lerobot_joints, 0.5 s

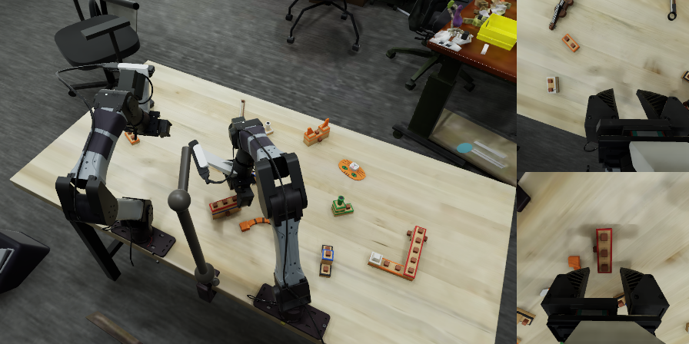R joints 46 112 91 -70 -16 -93, 216 51 72, -21 17 -96, 65 76 0, 64. L joints 19 56 68 -72 0 0, 219 325 215, 48 17 -86, 34 -94 0, 51. Camera -382 -345 1064, 56 29 -78, 47 -88 0
{"right_j1.pos": 46.3, "right_j2.pos": 111.9, "right_j3.pos": 91.1, "right_j4.pos": -70.3, "right_j5.pos": -15.7, "right_j6.pos": -93.1, "right_grip.pos": 69, "left_j1.pos": 19.5, "left_j2.pos": 55.9, "left_j3.pos": 67.9, "left_j4.pos": -71.5, "left_j5.pos": 0.1, "left_j6.pos": 0.2, "left_grip.pos": 55}

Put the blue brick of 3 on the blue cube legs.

{"right_j1.pos": 47.3, "right_j2.pos": 113.4, "right_j3.pos": 84.6, "right_j4.pos": -62.2, "right_j5.pos": -15.7, "right_j6.pos": -92.0, "right_grip.pos": 70, "left_j1.pos": 19.5, "left_j2.pos": 55.9, "left_j3.pos": 67.9, "left_j4.pos": -71.5, "left_j5.pos": 0.1, "left_j6.pos": 0.2, "left_grip.pos": 54}
